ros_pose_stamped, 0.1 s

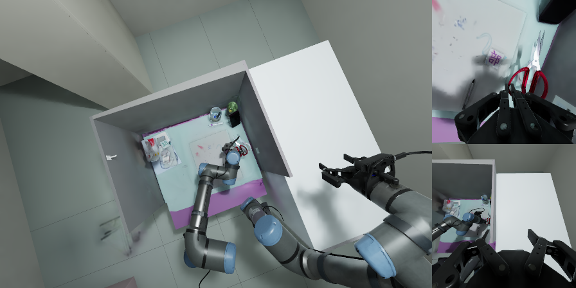R 368 -485 724, 48 -2 -88, -1 -100 2, 87. L 497 -238 100, 1 -15 -99, 25 -96 15, 9. Camera 516 -109 1331, 9 -2 -100, -35 -93 -1
right_pose: {position: {x: 0.3678, y: -0.4853, z: 0.7244}, orientation: {x: 0.969, y: -0.002, z: 0.248, w: 0.009}}
right_gripper: {position: 0.0874}
left_pose: {position: {x: 0.4965, y: -0.2380, z: 0.1003}, orientation: {x: 0.989, y: 0.124, z: -0.003, w: 0.077}}
left_gripper: {position: 0.0085}

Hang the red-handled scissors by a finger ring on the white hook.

left_pose: {position: {x: 0.5032, y: -0.1836, z: 0.1400}, orientation: {x: 0.995, y: 0.028, z: -0.023, w: 0.090}}
left_gripper: {position: 0.0000}
